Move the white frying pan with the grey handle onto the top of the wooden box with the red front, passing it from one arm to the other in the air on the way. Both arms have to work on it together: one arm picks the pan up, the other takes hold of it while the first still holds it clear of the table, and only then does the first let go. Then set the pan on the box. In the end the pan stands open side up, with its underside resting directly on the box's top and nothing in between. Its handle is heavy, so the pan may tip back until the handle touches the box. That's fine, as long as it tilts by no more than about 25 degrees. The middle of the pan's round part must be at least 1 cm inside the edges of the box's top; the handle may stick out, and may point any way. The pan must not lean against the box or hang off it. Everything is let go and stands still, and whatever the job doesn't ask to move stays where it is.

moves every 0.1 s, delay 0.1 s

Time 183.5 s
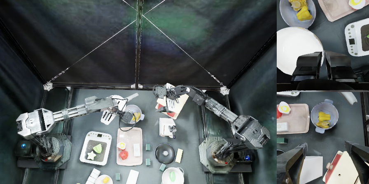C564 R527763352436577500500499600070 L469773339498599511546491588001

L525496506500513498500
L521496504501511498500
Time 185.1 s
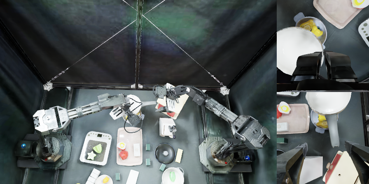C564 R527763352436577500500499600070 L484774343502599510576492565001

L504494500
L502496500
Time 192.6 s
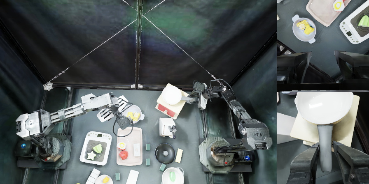C564 R576782369430570515526505596023 L474750332504599511576490564045

R501506494
R501506494
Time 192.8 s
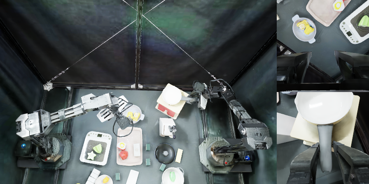C564 R576782368430570515526505596023 L474750332504599511576490564045

R501505496
R501503498
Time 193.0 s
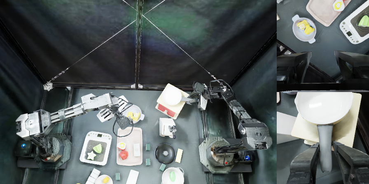C564 R576783368430570514526507596023 L474750332504599511576490564045

R500501498
hold
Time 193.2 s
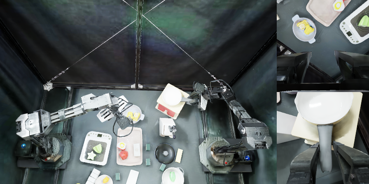C564 R576783367430570514526507596023 L474750332504599511576490564045

hold
hold
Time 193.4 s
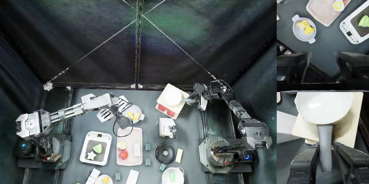C564 R576783367430570514526508596023 L474750332504599511576490564045

hold
R500502500
R500503500
R500503501500500499529
R500501501500500499529
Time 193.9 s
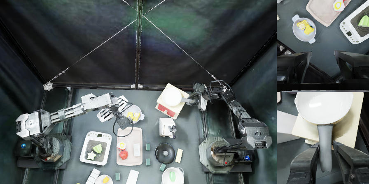C564 R576784367430570514526507596026 L474750332504599511576490564045

R500501500500500500524
R500500500500500500506
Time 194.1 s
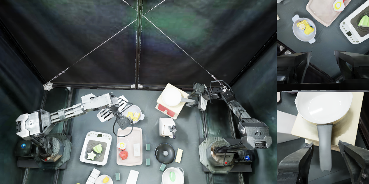C564 R576784367430570514526507596046 L474750332504599511576490564045

R504492499
R507484499
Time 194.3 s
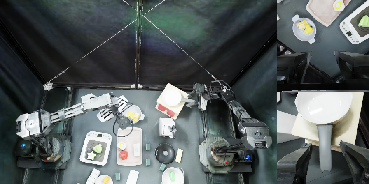C564 R576784367430570513526508596051 L474750332504599511576490564045

R513468499
R517455501
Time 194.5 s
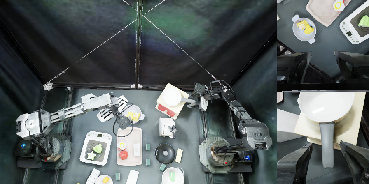C564 R577782366430570512526510596051 L474750332504599511576490564045

R519450501503500500500
R519452500503500499500
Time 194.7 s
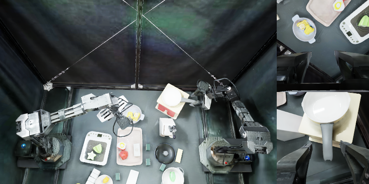C564 R580775365429570512526510596051 L474750332504599511576490564045

R513467501503500499500
R506482502
